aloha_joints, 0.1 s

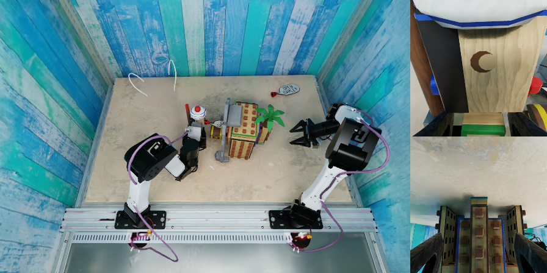R joints -26 114 80 -72 -44 67, 331 -335 82, 12 71 -69, -99 16 0, 57. L joints -42 115 33 72 -32 -7, 386 79 77, 97 -16 -16, -16 -99 2, 47. Camera -152 25 943, 49 2 -87, 0 -100 -2
[-0.730, 2.008, 0.576, 1.251, -0.563, -0.117, 0.52, -0.448, 1.993, 1.403, -1.264, -0.770, 1.163, 0.63]

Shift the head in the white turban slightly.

[-0.730, 2.006, 0.581, 1.258, -0.569, -0.121, 0.53, -0.448, 1.993, 1.403, -1.264, -0.770, 1.163, 0.64]
